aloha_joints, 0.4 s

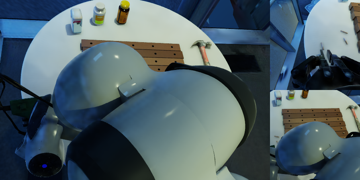R joints 20 26 16 -135 -139 149 -23, 468 305 33, 69 14 -71, 19 -98 0, 17. Camera 105 192 850, 48 -22 -85, -6 -98 21
[0.350, 0.462, 0.271, -2.351, -2.421, 2.608, -0.409, 0.20]

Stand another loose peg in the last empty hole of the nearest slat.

[0.349, 0.453, 0.271, -2.356, -2.421, 2.611, -0.410, 0.20]
